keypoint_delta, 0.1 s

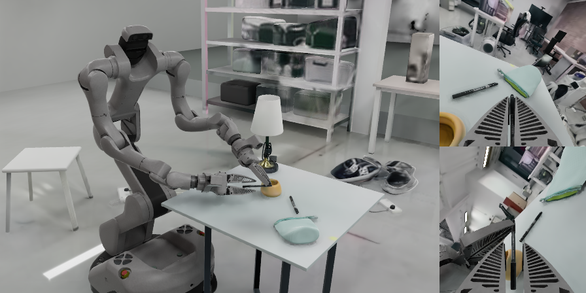R 139 762 1594, 98 13 12, -5 84 -54, 34. L 200 739 1580, 49 47 -73, -60 -43 -68, 9. Base. Camera 845, 0 34 94, 100 0 0

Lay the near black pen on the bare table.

R509501503499495504499502499 L500500500505504506494496494
